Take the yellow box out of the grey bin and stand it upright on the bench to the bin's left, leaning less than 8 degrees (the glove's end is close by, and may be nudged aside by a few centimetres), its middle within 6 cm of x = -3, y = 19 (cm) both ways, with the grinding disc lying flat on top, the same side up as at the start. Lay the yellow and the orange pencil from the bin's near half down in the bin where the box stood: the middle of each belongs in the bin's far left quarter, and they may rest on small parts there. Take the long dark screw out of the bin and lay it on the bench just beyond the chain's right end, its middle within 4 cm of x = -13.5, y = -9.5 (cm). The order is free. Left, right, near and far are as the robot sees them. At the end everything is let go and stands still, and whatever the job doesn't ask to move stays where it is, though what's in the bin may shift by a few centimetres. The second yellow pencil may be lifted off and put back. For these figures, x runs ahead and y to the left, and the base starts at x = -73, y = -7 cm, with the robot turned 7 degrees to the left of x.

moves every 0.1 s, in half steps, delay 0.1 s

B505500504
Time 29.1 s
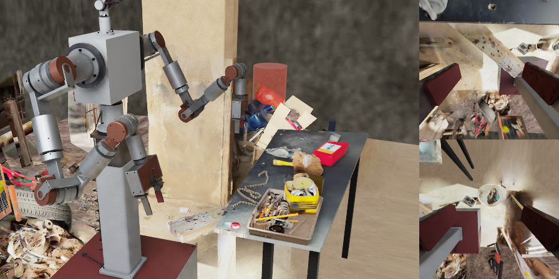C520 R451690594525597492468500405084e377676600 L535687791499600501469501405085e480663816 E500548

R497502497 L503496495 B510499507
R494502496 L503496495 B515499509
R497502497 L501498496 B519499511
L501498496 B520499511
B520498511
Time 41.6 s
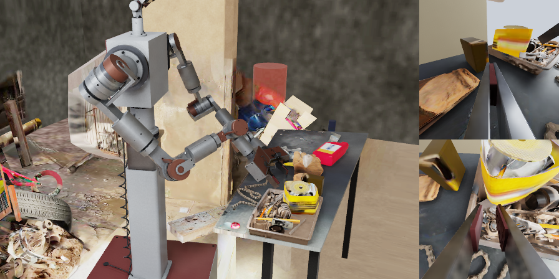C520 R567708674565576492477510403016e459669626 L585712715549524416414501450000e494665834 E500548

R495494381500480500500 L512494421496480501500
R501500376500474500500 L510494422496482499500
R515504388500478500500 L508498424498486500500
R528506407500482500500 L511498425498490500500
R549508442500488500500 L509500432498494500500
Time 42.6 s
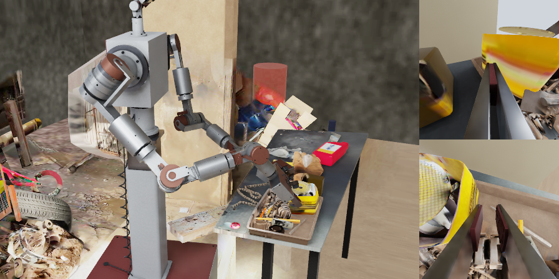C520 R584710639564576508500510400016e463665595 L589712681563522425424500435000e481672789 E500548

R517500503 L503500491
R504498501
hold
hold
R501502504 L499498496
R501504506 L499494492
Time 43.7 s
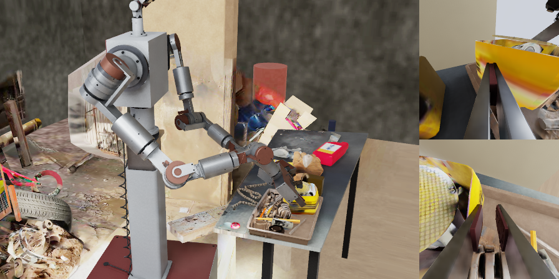C520 R588712643565576508500510400016e467664599 L590710675563522425423500436000e482670783 E500548

R502500512 L498498488
R502500510 L498498490
R500498510 L499500494
R500500510 L499500496
R499500508
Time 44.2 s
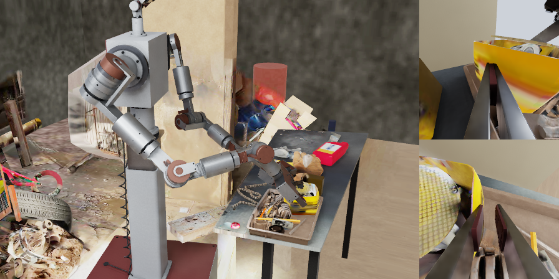C520 R589712643565576506499509400014e468663600 L591710674563522425424499435000e482669781 E500548

R499500508
R499500506
R499498508
R499498508
R499500508
R499500508
R499498508
R499498506
R499500506
R499500508
R499498508
R499494508 L497494496
R500490510 L497490496
R499482508 L500482498
R501474508 L498476498
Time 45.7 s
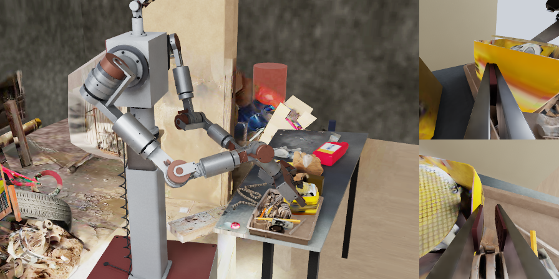C520 R588712643564577506498509400014e468663600 L591710674563523426424499435000e482670781 E500548

R501464508 L499466496
R501458508 L499460496
R501462508 L498464498
R500468510 L498470498
R500478510 L497480496
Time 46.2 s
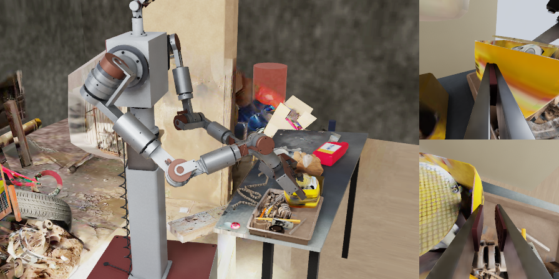C520 R588704643564577506498509400014e469662600 L591701674563523426424499435000e481671783 E500548

R501486508 L497488496
R501492508 L498492498
R501494508 L500496498
R501496508 L499498496
R501496508 L497498496
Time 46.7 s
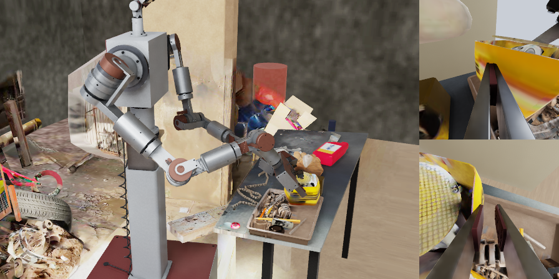C520 R588701643564577506498509400014e470661599 L591699674563523426424499435000e481671784 E500548

R501496508 L497498496
R499496508 L500496498
R499496508 L500496498
R501498508
R502498510
R502496510 L497498496
R501496508 L497498496
R499496508 L497498496
R499496508 L499496496
R501498508
R502498510
R495496517500502500500 L493498505500504500500
R490496526 L490498514
R479498544502504498500 L485500531500506498500
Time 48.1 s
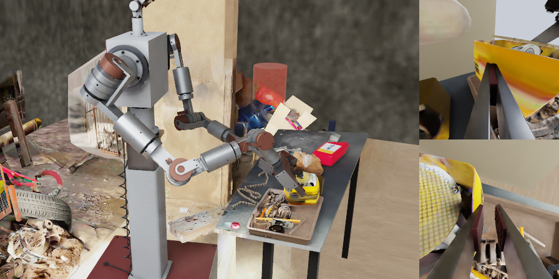C520 R587701644564577504497508400014e470661601 L590699674562523425423500436000e482671788 E500548

R468498556502506498500 L474500543500510498500
R459498571500508500500 L469502558502512500500
R452498581500510500500 L465502569500512500500
R451496585502510500500 L463500571500514500500
R451496585500510500500 L463502571502514500500
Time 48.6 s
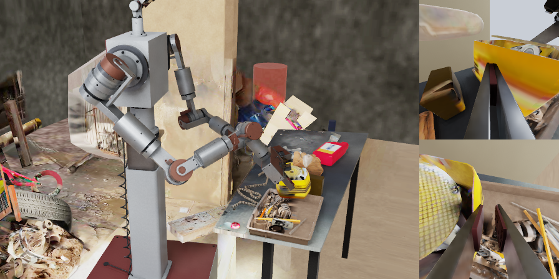C520 R579700656565576499488509401014e467665610 L584698687556522420418500443000e486673808 E500548

R459498586500510498500 L469500570500514498500
R465498587502510498500 L475500573500514498500
R480496586502508500500 L491500570502512500500
R495498584500506500500 L503500568500510500500
R508504574500504500500 L514506561500506498500
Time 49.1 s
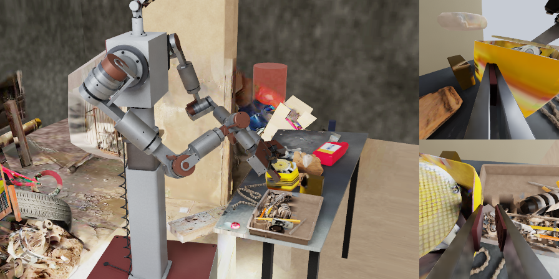C520 R568702677563577491476509403014e465666628 L577699706545523414412499453000e494665836 E500548

R514510565 L518514550500504498500
R515520544 L513522530
R513530528 L509530517
R509532517e512492498 L503534506
R504530512e511496490 L500534498
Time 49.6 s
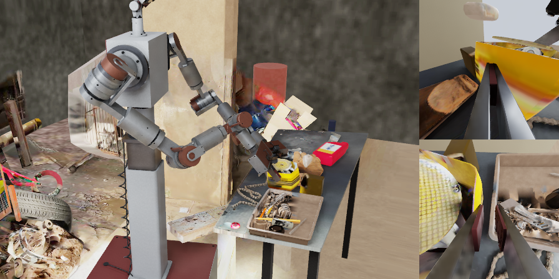C520 R571707690563577490474508404014e467662639 L581704719543522413410500456000e499658844 E500548

R503522508 L497524496
R501516506 L497516496
R503508506 L497510496e488514488
R501504508 L497506496e486514490
R498502502 L496502499
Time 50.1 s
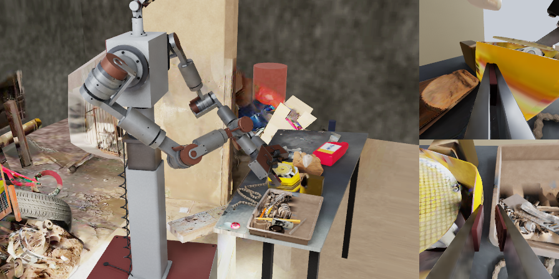C520 R572713690563577490474509404014e468662638 L583709719543522413410499456000e499660841 E500548

R497500496e511498480 L499500504
R496498488e510500472 L502500514
R493498481 L505498521
R493500481 L507498519
R496502486 L504502515e490506504
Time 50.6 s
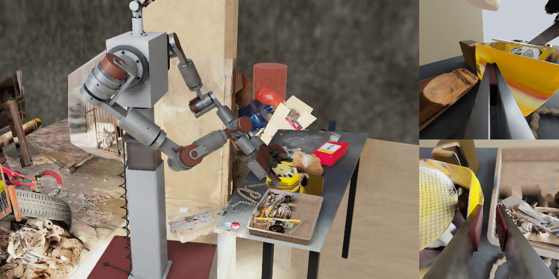C520 R571712689564576492476510403016e469662633 L582710721542521412410500457000e498660842 E500548

R499500494 L501500506e489508498
hold
hold
hold
R497498492498496502500 L499500504
R494496485497490505500 L498500511500498500500
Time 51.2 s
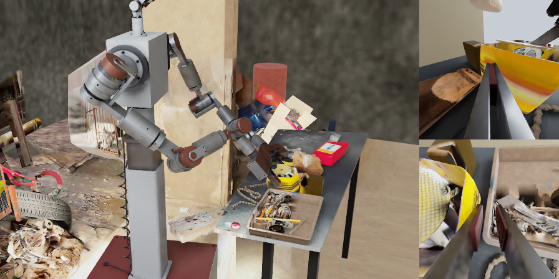C520 R570712687564576492477509403016e469663631 L583709723542521412410500457000e496660843 E500548

R491494469493478509500 L493498519500494500500
R487492457490468514500 L488496526500490500500
R483494446487458518500 L483494535500486502500
R480496440483448521500 L480492542500484502500
R482498438481444523500 L479490544500482500500
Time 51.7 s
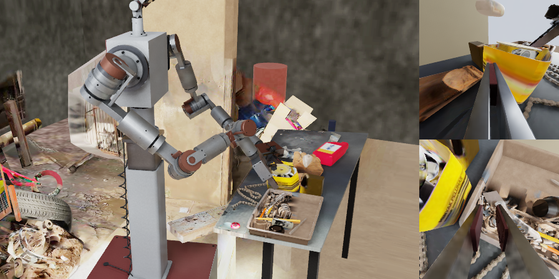C520 R566711678554584503508498400016e471662616 L580707729549521416414500449000e487664847 E500548

R482500438482442525500 L478490542500482500500
R482498438484444525500 L483492535500486502500
R482500438482444525500 L486492529500488502500
R482500438482442525500 L489494522500492500500
R482498440482442525500e526470488 L492498513500494500500
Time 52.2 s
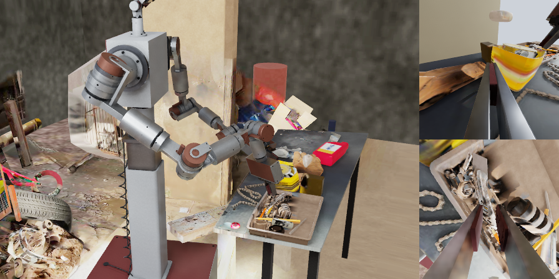C520 R560711662528595511563490423016e479653600 L575704738560521423421500438000e470671850 E500548

R483502442481446523500e523476502 L497500505
R481508446483450523500
R484510452487458520500
R487510459488466516500
R492508473491476509500e503500516
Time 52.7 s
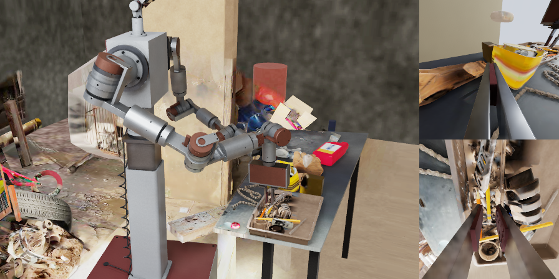C520 R555713646504600503593497463016e486646598 L575704739562521424423500437000e466672850 E500548

R496506485497486505500e495510519
R497504496498494502500
hold
hold
hold
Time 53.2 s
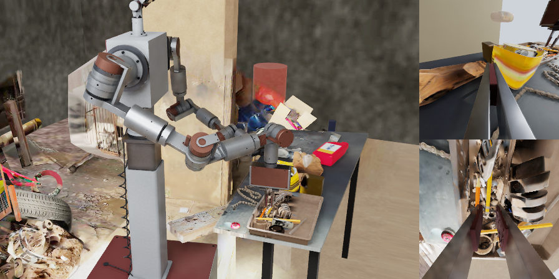C520 R555714644501600500596499473016e486646600 L575704739562521424423500437000e466672850 E500548

hold
R499508496500504502500
R499516494
R496528490500506500500
R496536488502510500500
R497536492502508502500e484522515
R497532494e485520523
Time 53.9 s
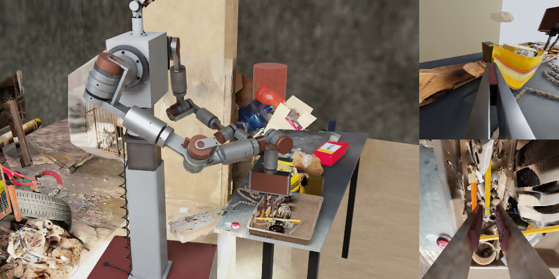C520 R554720641500600501594500467016e484648600 L575704739562521424423500437000e466672850 E500548

R498522500
R498512502
R500506500
hold
R500502500500500500493
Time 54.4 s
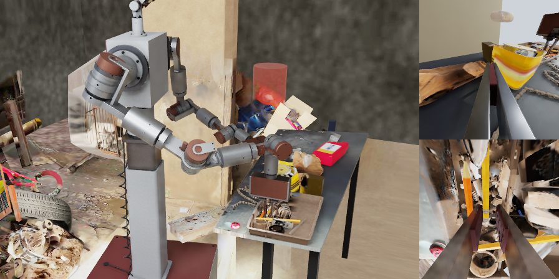C520 R554724641500600501594501466016e482651602 L575704739562521424423500437000e467672850 E500548

R500502500498500500493
R500502500500500500492
R498502500500500500493
R498502500500500500494
R498500500500500500495
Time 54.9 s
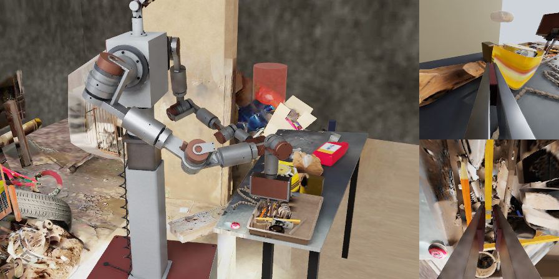C520 R555724641500600501594500466008e483651603 L575704739562521424423500437000e467672850 E500548

R498502500500500500495
R497500496498500502493
R495496493496500503493
R494490487490500504493
R493484479486500504493
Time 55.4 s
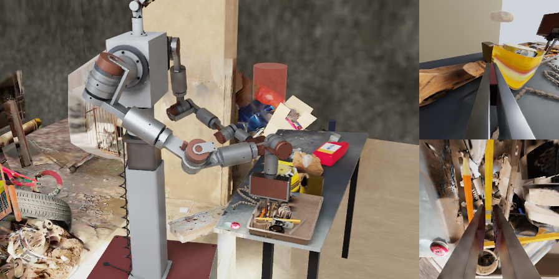C520 R553724640498600499594501466008e483650603 L575704739562521424423500437000e467672850 E500548

R492480473486498504493e502498510
R489480467486500504493e500502510
R486482466490500504493
R486486462494500503493
R488480463504500499493
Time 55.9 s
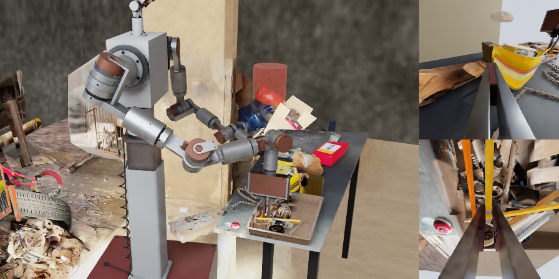C520 R551719631495599487594501466008e483650602 L575704739562521424423500437000e467672850 E500548

R489472471514500496494
R493468481519502493494
R496464490525502490494e466520465
R499472496519500493494e473518482
R500484498512500496494
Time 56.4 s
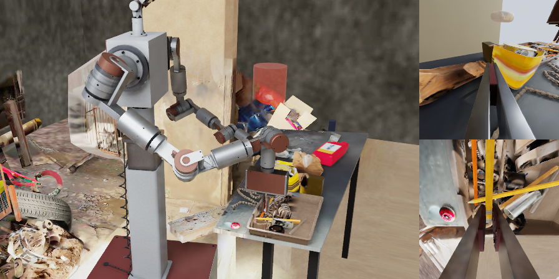C520 R549710626500600503594501465007e477653592 L575704739562521424423500437000e466672850 E500548

R500492500506500497494
hold
hold
hold
R500500500500500500514
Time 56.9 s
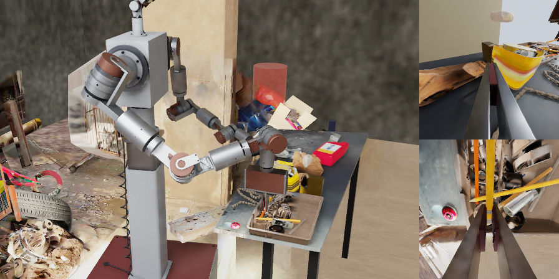C520 R549709626502600506594501465005e475654590 L575704739562521424422500437000e467672850 E500548

R500500500500500500495
R500500500500500500491
hold
hold
hold
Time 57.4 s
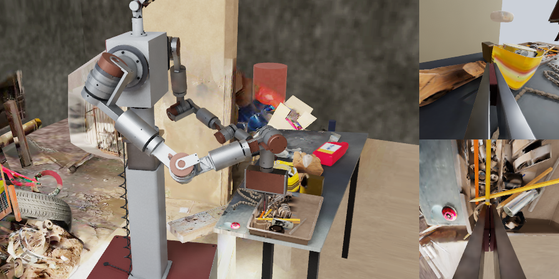C520 R549709626502600506594501465000e475654591 L575704739562521424422500437000e467672850 E500548

R501504506498500502518
R504506514494500503518
R508514527485500505505
R512522537479500507500
R513522542479500507500
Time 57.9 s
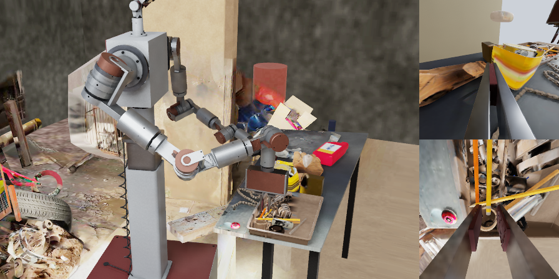C520 R549712630499600499594501465018e478653596 L575704739562521424422500437000e467672850 E500548

R513520542479500507500
R509514533485500507500e521486569
R506508523490500504500e510494551
R500504514
R501500504
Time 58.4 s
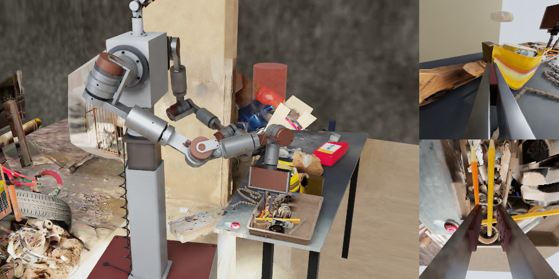C520 R552716638493599485594501465018e485649612 L575704739562521424423500437000e466672850 E500548

hold
hold
R502504498
R501508496
R501512494
R501518492500502498500
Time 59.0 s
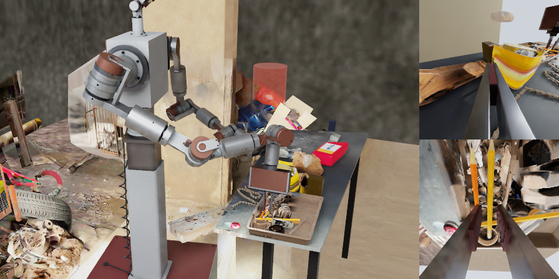C520 R552717638493599484594501465018e485649613 L575704739562521424423500437000e466672850 E500548

R501520492
R499520494
R499514496e492508513
R498510498e492508515
R498506502
